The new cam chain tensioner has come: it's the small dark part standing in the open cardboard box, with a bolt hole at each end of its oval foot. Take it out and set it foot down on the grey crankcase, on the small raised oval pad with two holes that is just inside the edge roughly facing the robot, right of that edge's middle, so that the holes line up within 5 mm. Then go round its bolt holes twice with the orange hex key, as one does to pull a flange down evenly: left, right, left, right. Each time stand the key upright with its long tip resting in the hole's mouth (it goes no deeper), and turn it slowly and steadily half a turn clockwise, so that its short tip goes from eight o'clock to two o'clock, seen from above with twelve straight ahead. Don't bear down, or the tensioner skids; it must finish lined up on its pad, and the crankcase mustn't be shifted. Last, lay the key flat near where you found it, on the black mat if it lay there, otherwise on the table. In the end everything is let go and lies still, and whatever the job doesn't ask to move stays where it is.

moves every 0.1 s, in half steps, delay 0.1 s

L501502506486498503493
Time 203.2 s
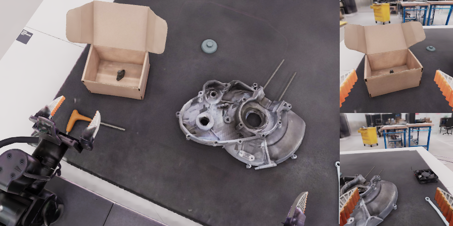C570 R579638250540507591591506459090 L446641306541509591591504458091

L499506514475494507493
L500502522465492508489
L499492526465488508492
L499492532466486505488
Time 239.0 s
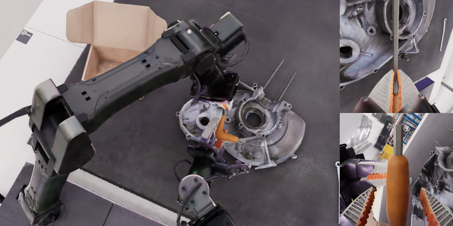C570 R529645293540505591545586476045 L535647305553582477575442469005

R500498500502500500464
R502498498500500500482
R502498498500500500483
R502498498500500500483
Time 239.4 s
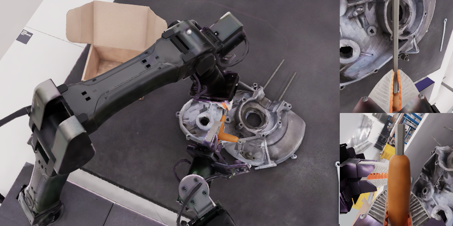C570 R529645293540505592545586476018 L535647305553582477575442469005

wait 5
L500500500500500500526
L500500500500500500526
L500498500500500500519
hold
L484474506
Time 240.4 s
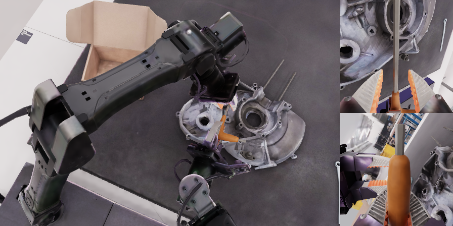C570 R529645294540505591545586476018 L535647305553582477575442469030

L469448513
L462434518
R524488498493496495490 L457452534516510498500
R548478495485494489490 L448482547528520501500
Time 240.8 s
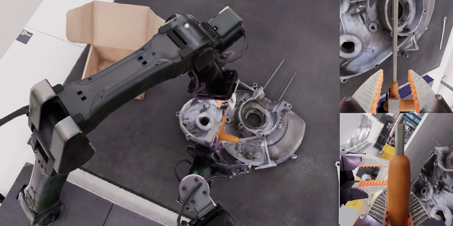C570 R529646293540505591545586476018 L533644305552582476576443469030

R564474496479492486490 L446506548539530504507
R560480498472488485490 L446516546545534508507
R546502499464484482490 L449518535549536511508
R540518500460482478490 L455512531551538511505
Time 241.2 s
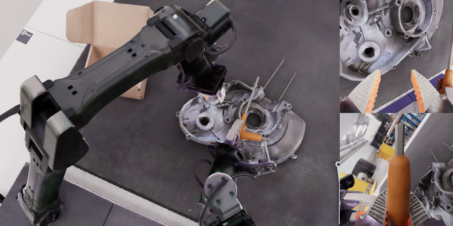C570 R541638292540509591548583471018 L525645310547586481573450453037

R534524501458480478490 L465506528555538511506
R532522501456480480490 L472500525555538511500
R526514501458480484490 L478498518557538510506
R523502506460482486490 L487496509555538511500
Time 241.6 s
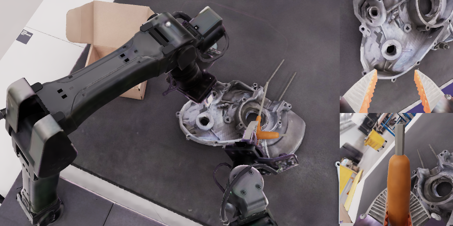C570 R549640291536524590557571459018 L518649312538592491566466433044

R519486512465482487490 L492496501556538513506
R519480512465482489490 L496492502558536512500
R519474508465482489490 L500492500557536510506
R517472506465482491490 L502490498557534510505
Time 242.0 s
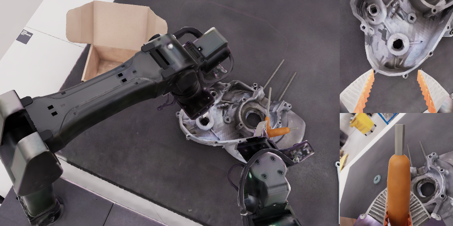C570 R555640292531539587563560450018 L516651307530595503552486416051

R513470505465480491490 L508486497559532508507
R512470503463480494490 L512484495561532508505
R510468499463480494490 L518484494561530506506
R508466495463480496490 L521482494561528504500
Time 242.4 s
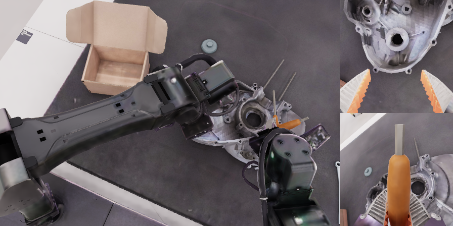C570 R558636292526553580568548445018 L516652300525595518535508407060

R505472493461478496490 L528480495562526502507
R503478492459478496490 L531478493562526500505
R499488490457478496490 L539476492564524496507
R495496486455476496490 L545476489564524494505
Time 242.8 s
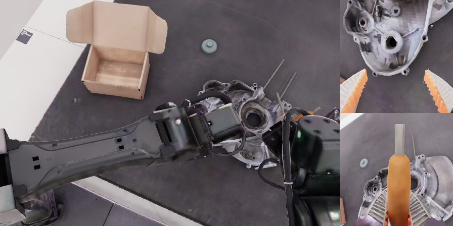C570 R561629291521565573574538444018 L519654293526590535517531407068

R490500483456474498490 L553476489564522494507
R488500481456474498490 L559476488563522492505
R482504478456472500490 L565480487563520492505
R478508476454472501490 L569492485564520494500
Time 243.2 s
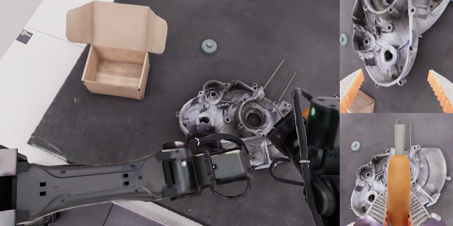C570 R560627289514579560580527446018 L525654285533580551502553415076

R471516473454472501490 L575508484562516496500
R469522469454472501490 L577526484560514500500
R473522475464478502490 L556522496548508499500
R469524473466476501490 L552524501546506501500
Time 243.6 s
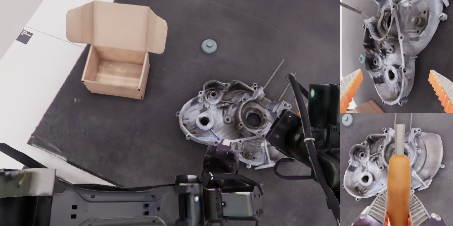C570 R557628286507589544586517452018 L535658278541566563490572431077

R463524474466476501490 L555526503546504501500
R462522478468476501490 L556532498542504502500
R460524478470476501490 L556538496541504504500
R464522478474478501490 L555524503536502498500
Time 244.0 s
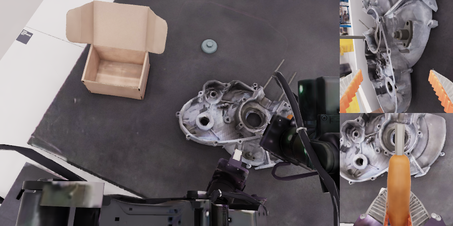C570 R554631282503595531590511458018 L541667276542558570480581445077

R466520479476482500490 L553514507534500495500
R470516485480484502490 L545512508530498495500
R475514488482486502490 L537508508526498497500
R477512492484488502490 L533504507522496496500
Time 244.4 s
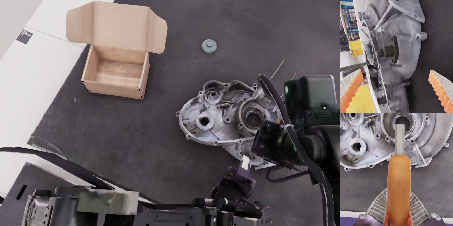C570 R550634279501597523593508463018 L546672275543551574475586455077

R480514498486490499490 L525496510518494494500
R482516504488494499490 L517492508513494493500
R487520507488494499490 L511492509511494493500
R489520509488496499490 L511492509509494493500
